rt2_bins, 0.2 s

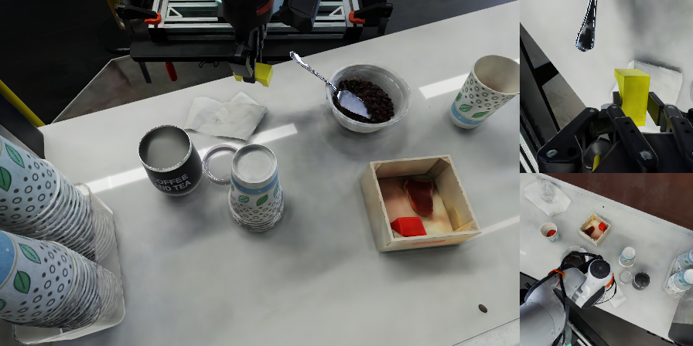R 319 1 102, -4 2 -100, 96 -26 -5, 32. Camera 745 21 532, -46 -1 -89, 0 100 -2

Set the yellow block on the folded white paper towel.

0 127 128 123 128 128 128 218
